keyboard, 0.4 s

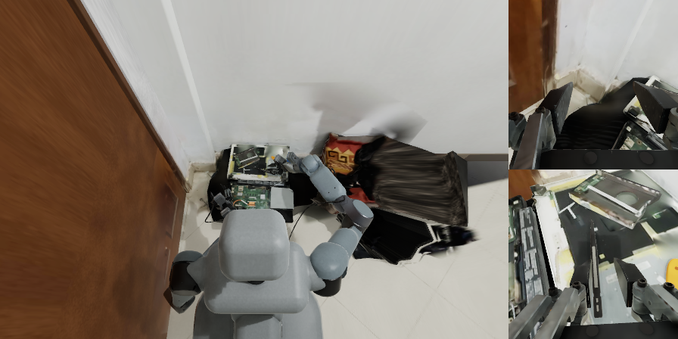R 48 1371 735, -69 66 29, 40 1 92, 26. L -224 1276 566, -47 30 83, 79 -27 55, 65. Camera 1631, -2 88 47, 100 2 0

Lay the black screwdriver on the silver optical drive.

R> d2 s6 q1 l1 L> a6 r5 s11 e1 j1 x1
